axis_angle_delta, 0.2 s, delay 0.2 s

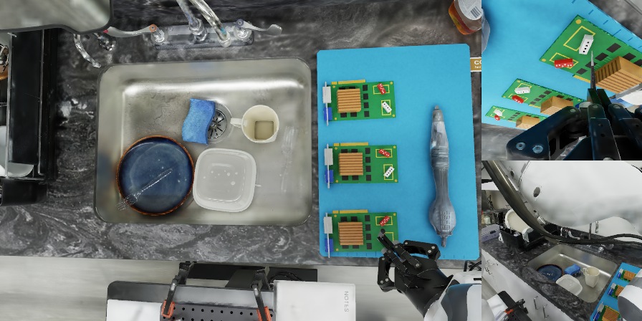R 345 -373 74, 51 37 -77, -59 81 0, 4. Camera 444 -185 865, 8 13 -99, 2 -99 -13

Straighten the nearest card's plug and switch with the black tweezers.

position: 0.2 0.2 0.1; rotation: 0.77 -0.27 0.58 0.6; gripper: 0.0
